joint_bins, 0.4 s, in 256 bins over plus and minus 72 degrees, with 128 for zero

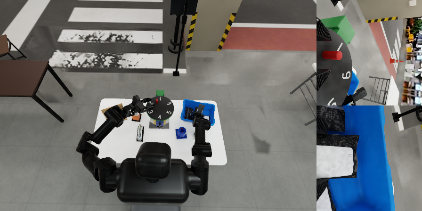R joints -39 -14 3 -44 -25 37 -13, 648 -401 44, 63 -22 -75, -34 -94 0, 70. L joints -45 44 -42 -108 56 37 -11, 569 32 365, 55 -77 -34, -81 -59 1, 48. Camera -106 -16 1473, 51 0 -86, 2 -100 1

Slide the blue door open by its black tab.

134 127 126 112 125 138 124 255 128 128 128 128 128 128 128 131
